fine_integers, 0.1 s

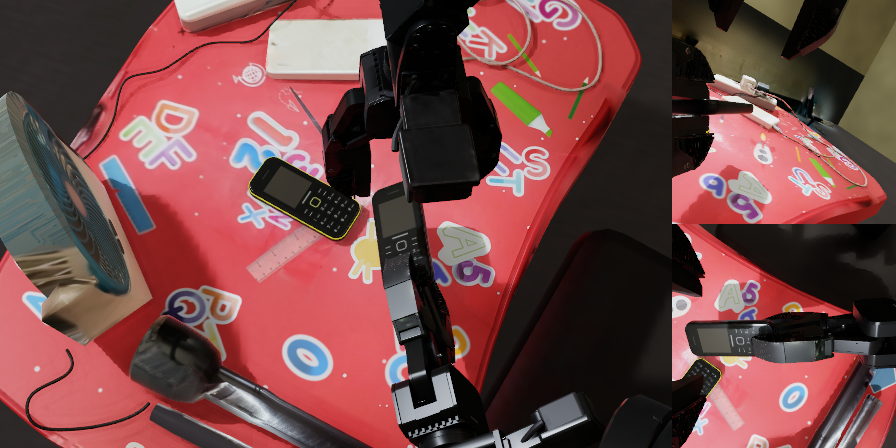R 273 -41 154, -11 12 -99, 80 60 -2, 69. L 240 4 84, 63 -75 -18, -44 -15 -88, 14. Camera 126 324 985, 20 -33 -92, -85 -52 0
27275,-4056,15386,-13310,-26732,-863,6944,23989,370,8390,-12508,19351,-18991,1361

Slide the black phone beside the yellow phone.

27273,-4073,15377,-13302,-26730,-857,7024,23893,296,8768,-7402,19909,-16760,0
